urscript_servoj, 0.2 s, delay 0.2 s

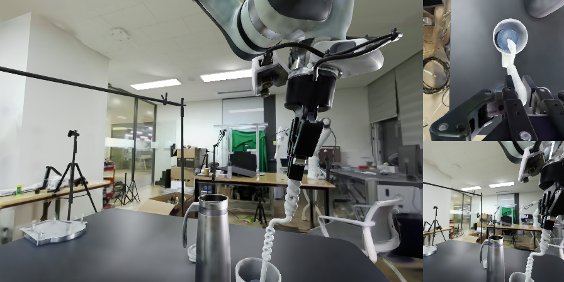R joints -11 10 -31 -115 15 115 31, 437 -333 321, 1 19 -98, 99 17 4, 13. Camera 94 -330 352, 90 42 7, 43 -90 0
servoj([-0.1911, 0.1756, -0.5411, -1.9995, 0.2572, 2.0053, 0.5379])
rq_move(215)

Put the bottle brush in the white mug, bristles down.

servoj([-0.2015, 0.2283, -0.5377, -1.9551, 0.3020, 1.9946, 0.5154])
rq_move(134)
